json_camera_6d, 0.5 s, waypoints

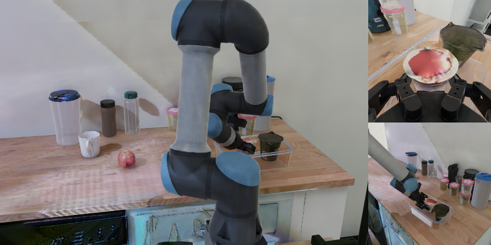R 230 102 1598, 51 33 79, 78 21 -59, 69. Camera 710, 0 -94 -35
{"arm": {"position": [0.230, 0.102, 1.598], "rotation": [0.365, -0.918, 0.153, 0.781, 0.212, -0.588], "gripper": 0.069}}

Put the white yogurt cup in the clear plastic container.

{"arm": {"position": [0.231, 0.105, 1.600], "rotation": [0.367, -0.918, 0.152, 0.780, 0.215, -0.588], "gripper": 0.085}}
